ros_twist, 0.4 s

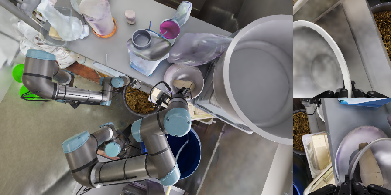R 572 -339 567, 42 7 -90, 89 16 43, 4. L 540 7 80, 47 1 -88, -88 -2 -47, 5. Camera 413 -270 1187, 6 6 -100, 70 -72 0

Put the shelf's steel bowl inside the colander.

right_twist: {linear: {x: 0.000, y: 0.000, z: 0.000}, angular: {x: 0.00, y: 0.00, z: 0.00}}
right_gripper: {position: 0.000}
left_twist: {linear: {x: -0.001, y: 0.000, z: -0.007}, angular: {x: 0.00, y: 0.00, z: 0.00}}
left_gripper: {position: 0.000}
